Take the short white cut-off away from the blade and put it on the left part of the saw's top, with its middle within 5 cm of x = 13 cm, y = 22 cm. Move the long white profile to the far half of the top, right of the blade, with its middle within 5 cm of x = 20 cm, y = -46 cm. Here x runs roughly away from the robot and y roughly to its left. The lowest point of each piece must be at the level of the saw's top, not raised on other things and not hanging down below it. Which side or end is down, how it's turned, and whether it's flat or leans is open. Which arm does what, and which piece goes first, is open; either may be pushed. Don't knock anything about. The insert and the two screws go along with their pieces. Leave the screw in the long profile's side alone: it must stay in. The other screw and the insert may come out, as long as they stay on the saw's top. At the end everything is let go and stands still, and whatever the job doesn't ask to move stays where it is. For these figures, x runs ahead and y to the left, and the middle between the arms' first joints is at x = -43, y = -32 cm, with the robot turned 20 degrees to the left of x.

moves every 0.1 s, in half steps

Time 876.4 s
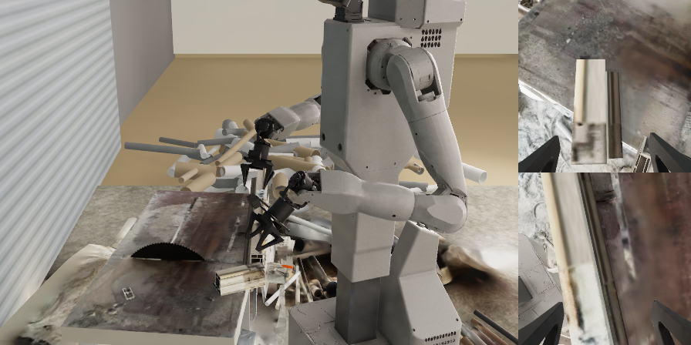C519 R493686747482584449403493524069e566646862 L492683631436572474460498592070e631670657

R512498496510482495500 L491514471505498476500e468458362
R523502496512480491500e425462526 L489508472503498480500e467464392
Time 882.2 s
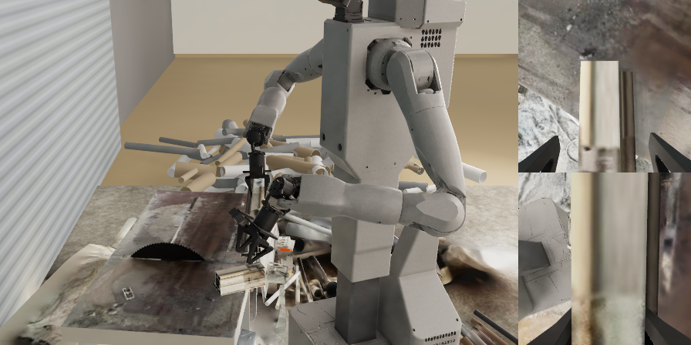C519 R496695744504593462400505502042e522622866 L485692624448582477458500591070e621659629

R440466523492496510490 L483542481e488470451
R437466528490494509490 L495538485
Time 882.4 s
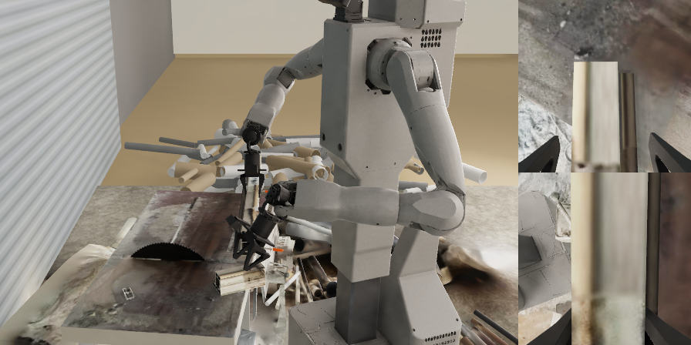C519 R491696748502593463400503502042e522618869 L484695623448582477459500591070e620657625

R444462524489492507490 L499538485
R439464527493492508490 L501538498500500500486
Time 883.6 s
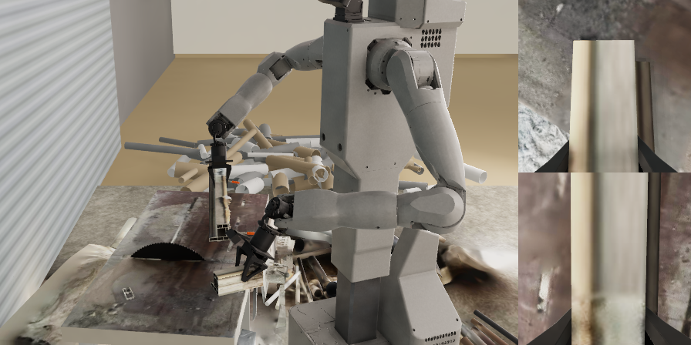C519 R460696772507593463401504491042e518607872 L483705622449582476459501591041e618653619

R422462491490492505490 L466492477
R418460487491494507490 L455492471e459490483
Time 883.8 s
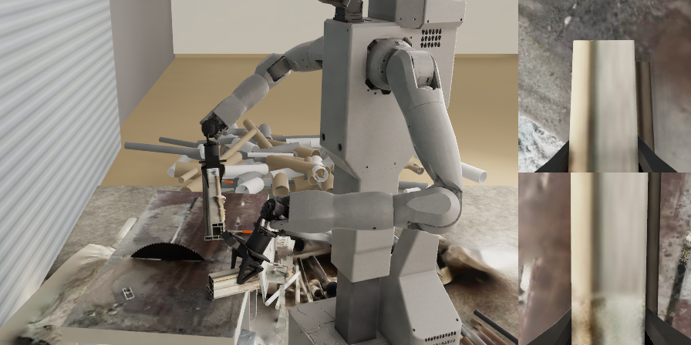C519 R454696773508593463401504489042e516608870 L480705618449582475458501591042e615653618

R414460483492492505490 L444494467e449488481
R417460482491492507490 L440488461
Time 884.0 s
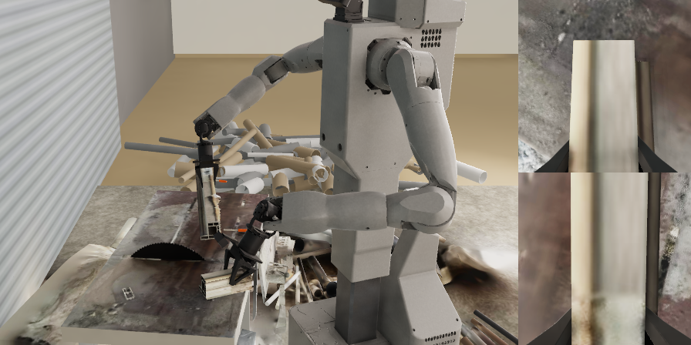C519 R448696774509593463401504487042e514610868 L475705616448583477459500591042e610652617

R414468479491494507490 L443492453
R417474476490494505490 L440494454
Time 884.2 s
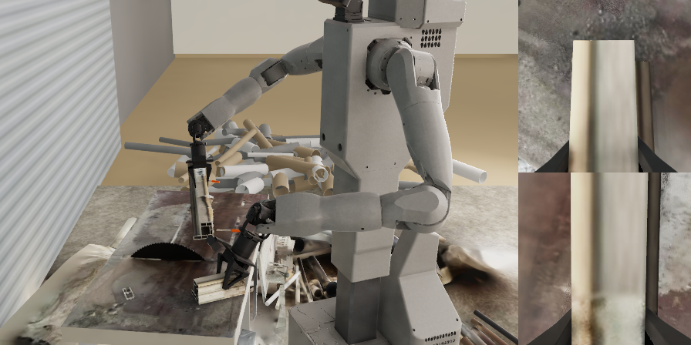C519 R442697775509593463401504485042e512612865 L470704610449582476458501591042e605651616

R425478477492494505490 L442490466
R442478472491496507490 L442492466e446482484
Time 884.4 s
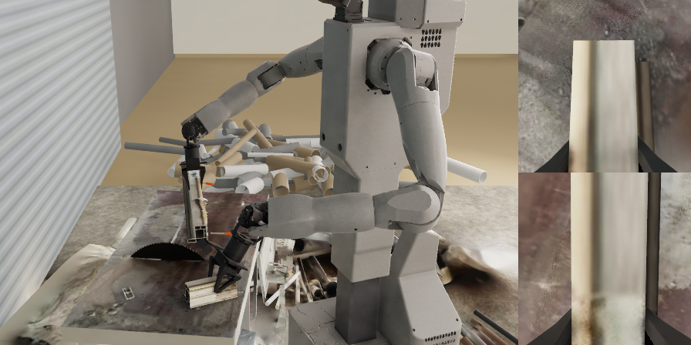C519 R437700775509593464401503484042e509614862 L465704607449582476458501591042e600650616

R457476471490496505490 L437492462e441476480
R465474472490496503490 L442488462
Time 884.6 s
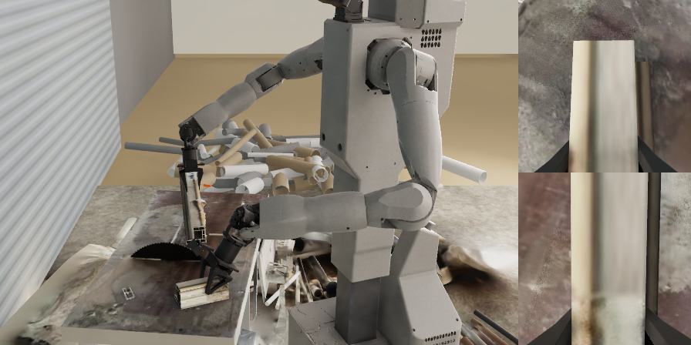C519 R435701775510592463401504484042e508616861 L459704604448582477459501591042e595648614

R471476474492498505490 L444490454
R475474476492498505490 L439490456
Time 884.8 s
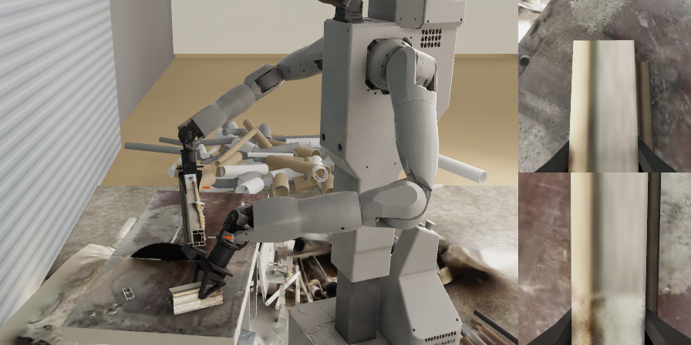C519 R434703775509593464401504484042e508617860 L455704599449582476458501591042e590647614

R477468477490498505490 L453490478e454480492
R480472478490498505490 L468490488e471480487
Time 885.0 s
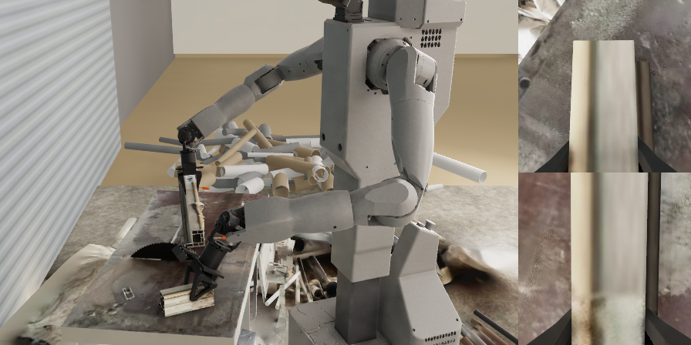C519 R434704774509593463401503483042e508617859 L450704598449582476459501591042e586645613

R484478479492498505490 L478492490
R489482479492498505490 L484490486501500503515
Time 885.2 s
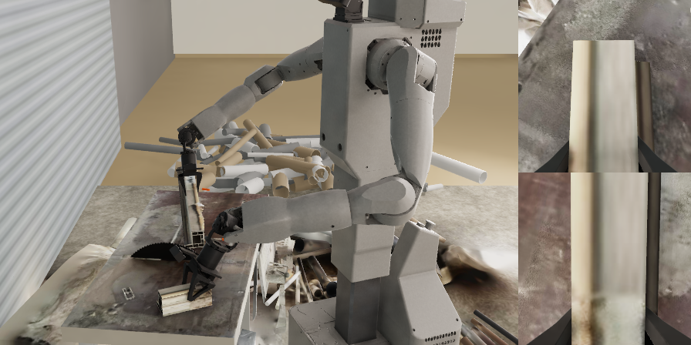C519 R434705775509593463401503484042e508618859 L449705597449583477459500591042e584644612

R492484480492498504490 L492496493499498502515
R492486480490498503490 L496496500499500502529
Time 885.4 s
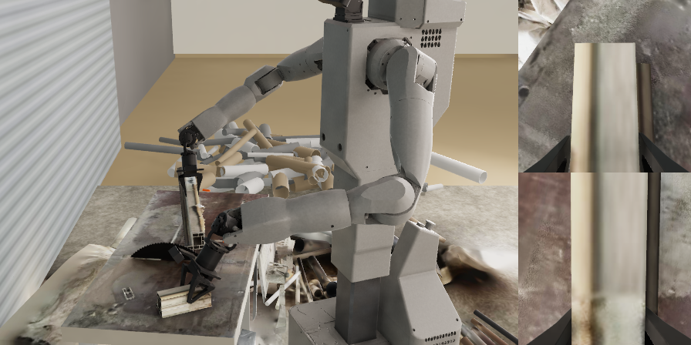C519 R434706775509593463401503484042e508618859 L449704595449582476458501591057e584644612

R496496482490498503490 L499496504502500501518e497484484
R497498484492498504514 L499466504502500501509e501476475
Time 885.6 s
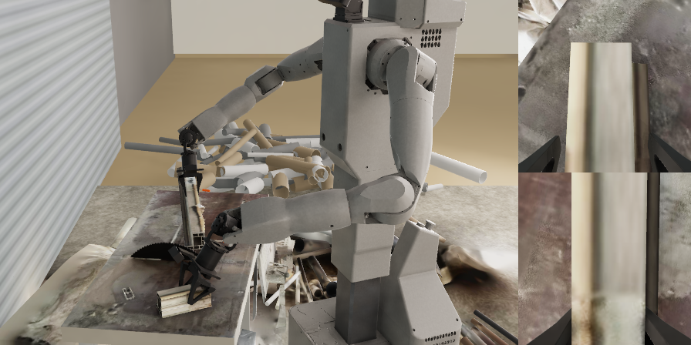C519 R434706775508592462401502483042e509618859 L449704597449583477458500591069e584643611

R500498487495498502514 L497430497
R500498487495498502514 L493426489
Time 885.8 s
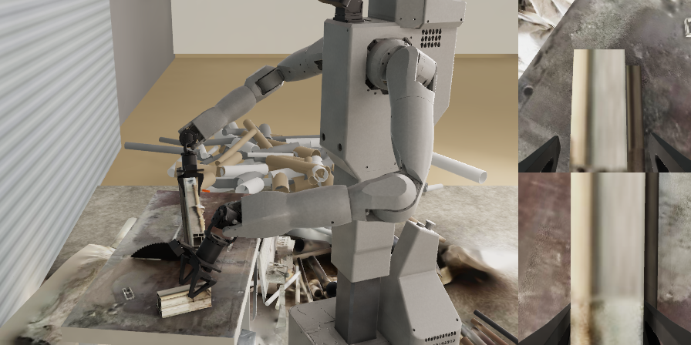C519 R434706774508591460401501483053e509618859 L448697596448582476458500591070e584641609

R501498492497498501519 L501444496
R500496494497498501516 L514464509
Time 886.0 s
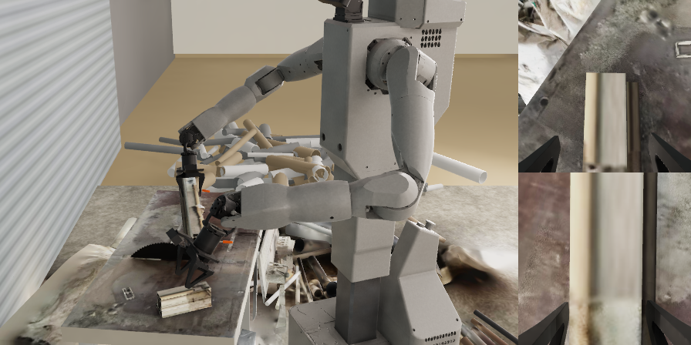C519 R434706773508591460402501483064e509618860 L447690595447581475458500591070e585639607

R500466494498500499509 L519472513e516474474
R500440494 L517480511e514472473
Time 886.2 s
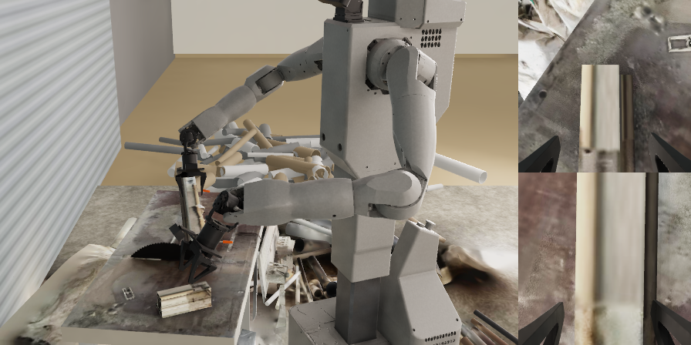C519 R435703772509591459402501482069e509617860 L450690598448582477459499591070e586637605

R497436497e505484515 L513480499
R488442509e505484515 L503470491
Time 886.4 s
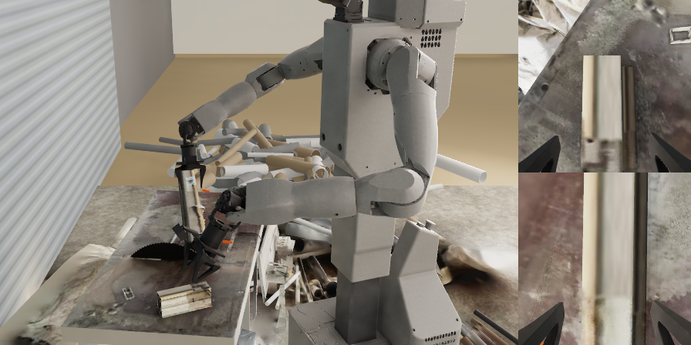C519 R433695772507590458402500482069e509615862 L451688597448582476459500591070e587636604

R497460509 L503476499
R507478515 L504486506e502478484
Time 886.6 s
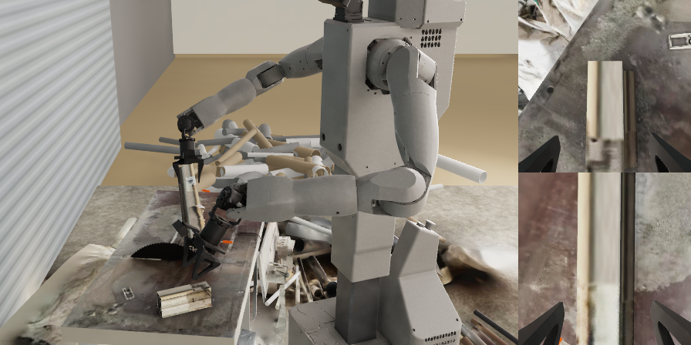C519 R433692773507591458402500483069e509614863 L452686598448582476458500591070e588634603

R503478510 L504492508e501476481
R500476506 L501484496
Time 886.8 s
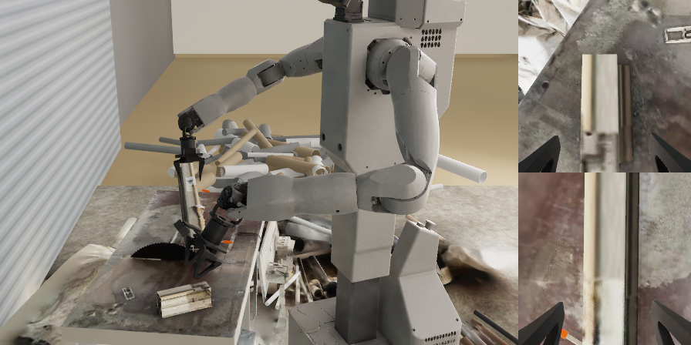C519 R434691774508591459402501482069e510613864 L452687599449583477459500591070e588632601

R499480504 L498482493
R497482503 L500488500
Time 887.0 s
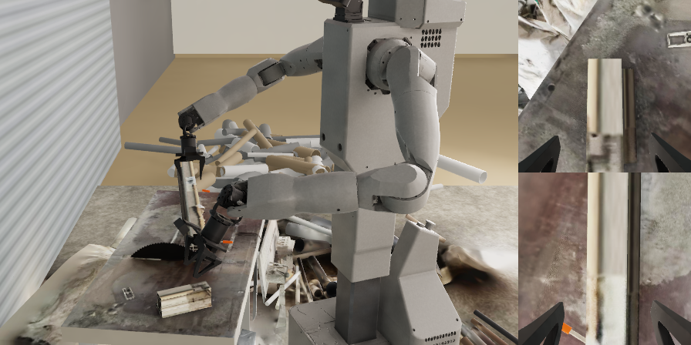C519 R434689775508591459402501482069e510612864 L452685598448582476459500591070e588632601

R497482503 L500492504
R497480503 L500494504e499480487
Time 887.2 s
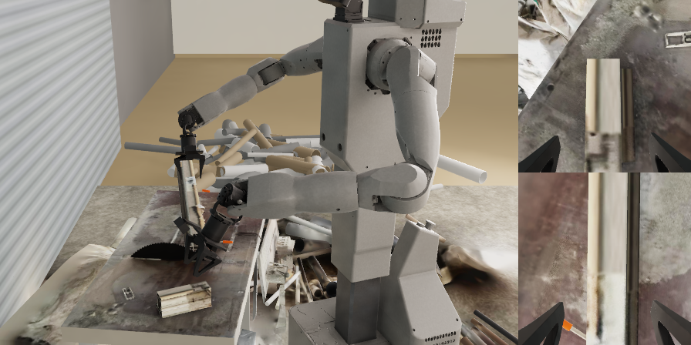C519 R434688776508591459402501482069e510611865 L452685598448582476459500591070e588631600

R497480503 L501494503e497476484
R497486501 L500488494
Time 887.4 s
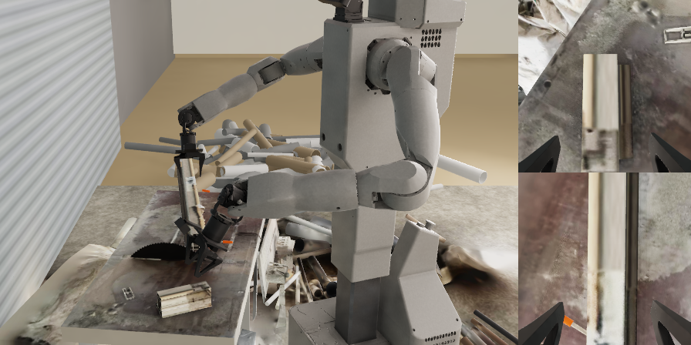C519 R434687776508591459402501482069e510610865 L453685599449583477459500591070e588629599

R499492497 L496486494
R499496497 L498494499
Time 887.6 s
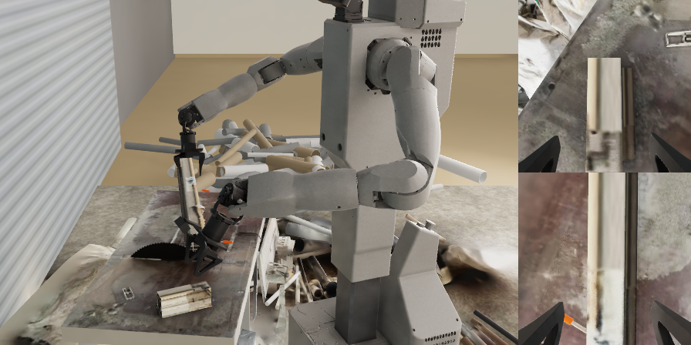C519 R434687776508591459402501483069e510610865 L453684598448582476459500591070e588628598

R500496496 L499496504
R500496496 L499496502
R500496496 L499498502
R499496497 L497498501
R500496496
R499496497
R499496497 L499496502
R499496497 L499498504
R499496497
R499496497
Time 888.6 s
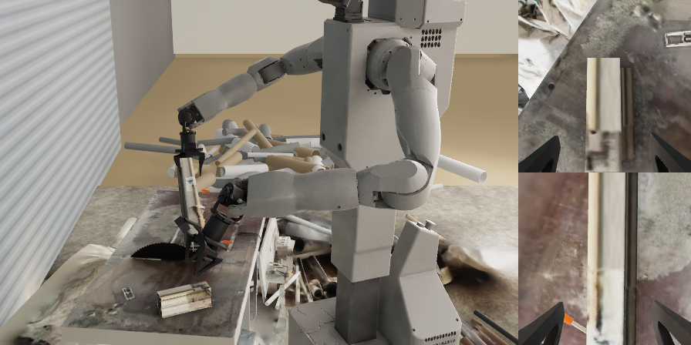C519 R433686776508591459402501482069e510610865 L453684598448582476459500591070e588628598

hold
hold
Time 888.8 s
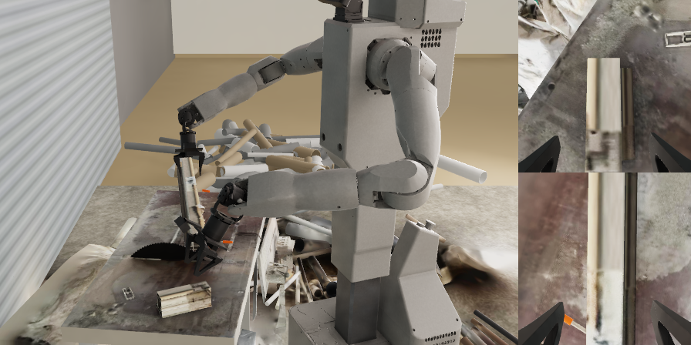C519 R433686776508591459402501482069e510610865 L453684598448582476459500591070e588628598

hold
hold
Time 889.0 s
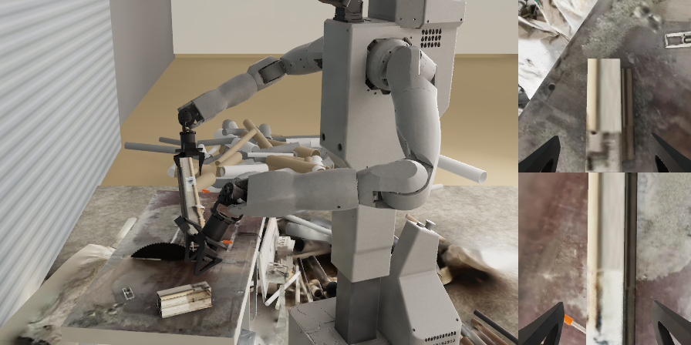C519 R433686776508591459402501482069e510610865 L453684598448582476459500591070e588628598

hold
hold
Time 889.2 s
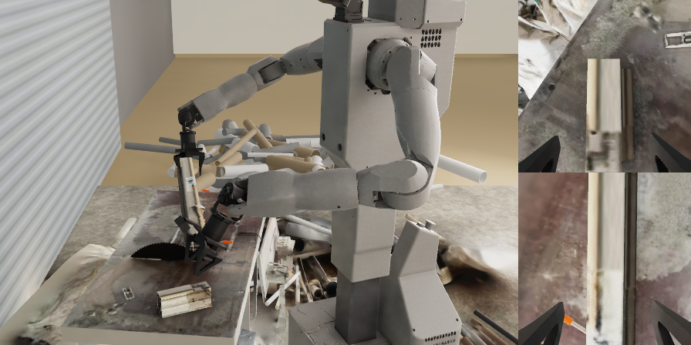C519 R433686776508591459402501482069e510610865 L453684598448582476459500591070e588628598

hold
hold
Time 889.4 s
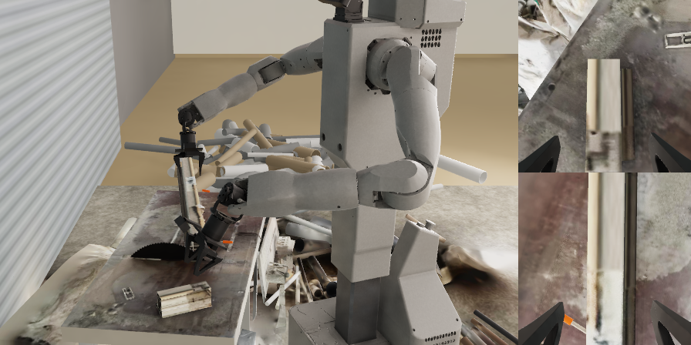C519 R433686776508591459402501482069e510610865 L453684598448582476459500591070e588628598

hold
hold
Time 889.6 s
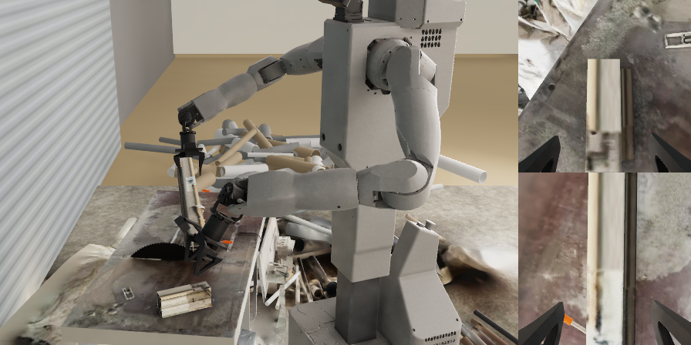C519 R433686776508591459402501482069e510610865 L453684598448582476459500591070e588628598

hold
hold
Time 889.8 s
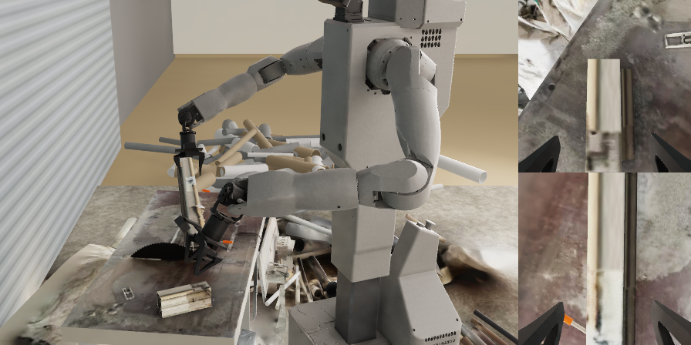C519 R433686776508591459402501482069e510610865 L453684598448582476459500591070e588628598

done
